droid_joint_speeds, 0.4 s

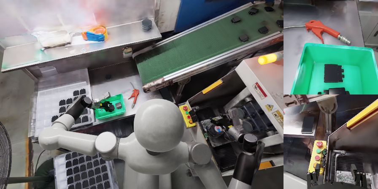R joints -71 31 83 -127 50 34 54, 252 -433 243, 76 29 -58, 37 -93 2, 69. L joints -81 82 113 -89 -48 1 -45, 381 332 35, 26 -58 -78, -91 -41 0, 55. Camera -117 42 1224, 47 3 -88, 5 -100 -1

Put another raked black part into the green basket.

[0.00, 0.00, 0.00, 0.00, 0.00, 0.00, 0.00, 0.00, 0.00, 0.00, 0.00, 0.00, 0.00, -0.01, 0.02, 0.00]
